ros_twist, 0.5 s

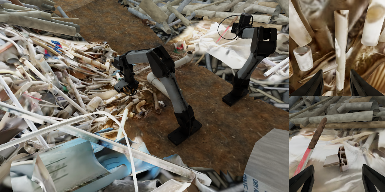R 273 -560 277, 46 -85 -25, -88 -48 1, 71. L 408 298 47, -3 -1 -100, 99 10 -3, 41. Camera -353 774 859, 57 -44 -69, -61 -79 0

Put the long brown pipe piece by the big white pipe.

right_twist: {linear: {x: -0.064, y: 0.211, z: 0.040}, angular: {x: 0.63, y: 0.46, z: 0.39}}
right_gripper: {position: 0.072}
left_twist: {linear: {x: 0.000, y: -0.001, z: -0.034}, angular: {x: 0.01, y: -0.01, z: 0.00}}
left_gripper: {position: 0.040}
